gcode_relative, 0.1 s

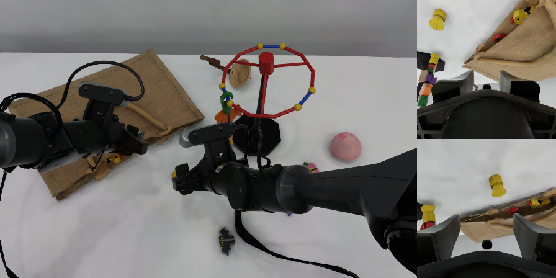R 325 47 94, 54 43 -73, -42 88 22, 69. L 374 180 142, 60 -25 -76, 37 93 -1, 37. Camera 4 1 698, 54 4 -84, 3 -100 -2

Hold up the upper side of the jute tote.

T1 G91 G1 X9.8 Y7.7 Z-4.7 A-2.0 B-3.1 C1.7 S70.1
T2 G91 G1 X-2.0 Y10.0 Z-4.4 A1.1 B1.9 C3.6 S38.4
